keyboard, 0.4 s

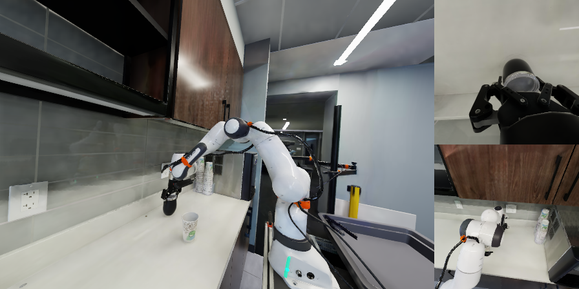R -288 420 829, -14 99 9, -49 1 -87, 87. Camera 505, 0 1 100, 100 -8 0

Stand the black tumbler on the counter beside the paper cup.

> d8 r21 s4 x20
